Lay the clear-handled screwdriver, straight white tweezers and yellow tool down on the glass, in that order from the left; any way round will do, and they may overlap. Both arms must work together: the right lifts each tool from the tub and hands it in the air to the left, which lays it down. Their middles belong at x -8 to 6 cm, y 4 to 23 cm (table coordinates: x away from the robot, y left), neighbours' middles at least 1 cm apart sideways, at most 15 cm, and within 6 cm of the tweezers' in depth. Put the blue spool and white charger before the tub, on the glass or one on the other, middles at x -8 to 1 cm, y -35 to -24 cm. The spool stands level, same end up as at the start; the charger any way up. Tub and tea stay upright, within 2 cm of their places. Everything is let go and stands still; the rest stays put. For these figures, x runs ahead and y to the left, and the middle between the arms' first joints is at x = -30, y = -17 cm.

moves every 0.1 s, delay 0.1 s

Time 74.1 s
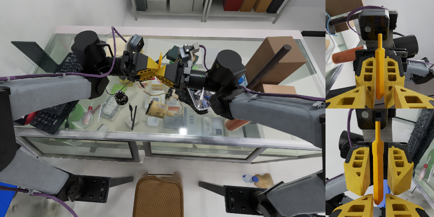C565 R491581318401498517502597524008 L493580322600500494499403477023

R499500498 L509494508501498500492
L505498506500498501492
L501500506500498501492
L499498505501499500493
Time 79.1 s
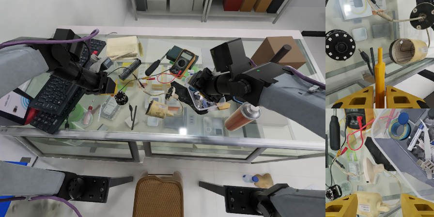C565 R528608323470584545576550458041 L450609318549586510587452485008

R537516505492519476500 L463529472491496523500
R538516504492518476500 L465528473491496523500
R538516503492518475500 L467528475492496523500
R536516502492517477500 L472528478493496521500
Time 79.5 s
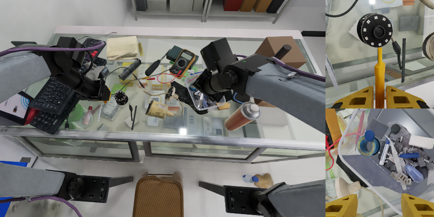C565 R535615325495591540577529443041 L441616314528596507596473489008

R532515501493516479500 L478526480494496518500
R528512500495513482500 L483522484495496515500
R524508500496511484500 L489519487496497511500
R520505500497509486500 L492518487495497509500
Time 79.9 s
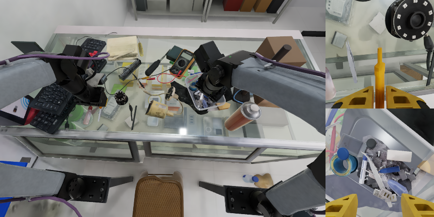C565 R541621327514593533573513433041 L435622312512599506599488492008

R517504501498508488500 L494518486495497507500
R516504500498507489500 L496519486494497506500
R516504500498506490500 L496520485493497506500
R515503500498506490500 L496520485493498506500
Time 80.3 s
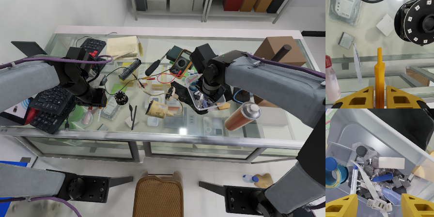C565 R544624327522593530570507429041 L433624313506600508600495494008

R515502500498506490500 L496521484492498506500
R514500499499505491500 L497520483492498504500
R512498498499504493500 L497518483492498503500
R511496497499503494500 L497516482492498502500
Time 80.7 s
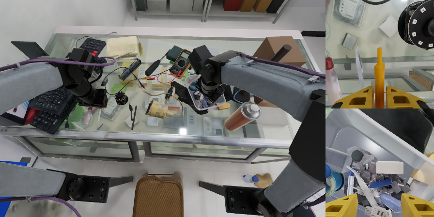C565 R545626328526592528568504427041 L433625313502600509600498494008

R511496497499502494500 L498515483492499502500
R511496497499502494500 L498515482491499502500
R511496498499502494500 L498515482491499502500
R509496498499502495500 L498513484492499502500
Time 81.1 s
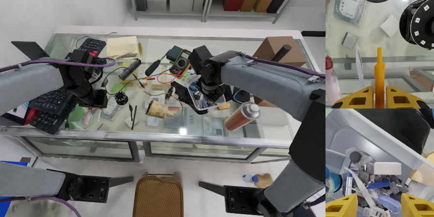C565 R546625328528592528567502426041 L433627312502600508600499495008

R506498499499502496500 L498508489495499501500
R504500499 L499503493497499501500
R503502499 L499500495
L499500496
